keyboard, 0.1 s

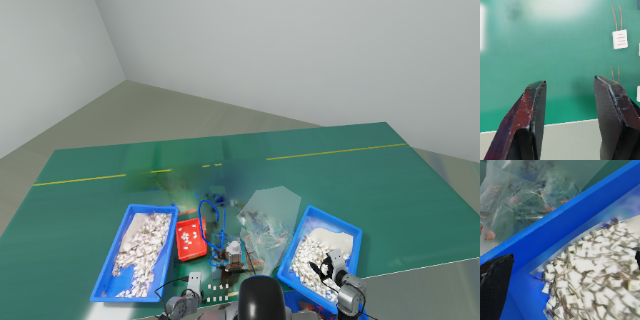R 345 897 273, -36 59 72, 92 9 38, 82. L -159 1047 175, 0 94 34, 100 -1 1, 29. Camera 1094, 2 74 67, 100 -2 0

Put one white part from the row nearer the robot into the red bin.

L> d2 s1 x1
